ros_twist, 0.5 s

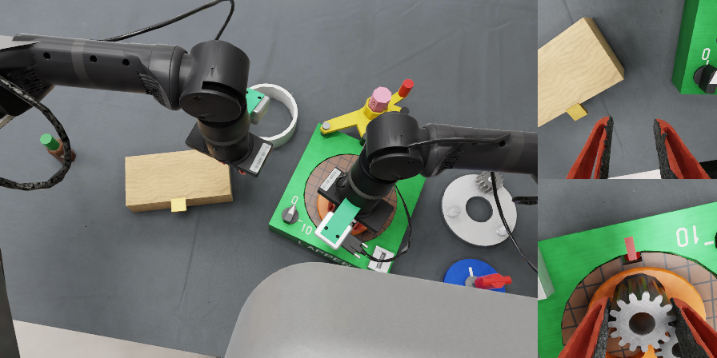R 343 -31 91, -15 9 -99, 49 87 1, 42. L 373 159 178, -1 -1 -100, -31 -95 1, 27. Camera 160 73 787, 31 4 -95, 13 -99 0

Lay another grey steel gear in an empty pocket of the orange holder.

right_twist: {linear: {x: 0.001, y: 0.000, z: -0.006}, angular: {x: 0.00, y: 0.00, z: 0.00}}
right_gripper: {position: 0.027}
left_twist: {linear: {x: 0.000, y: 0.000, z: 0.000}, angular: {x: 0.00, y: 0.00, z: 0.00}}
left_gripper: {position: 0.027}
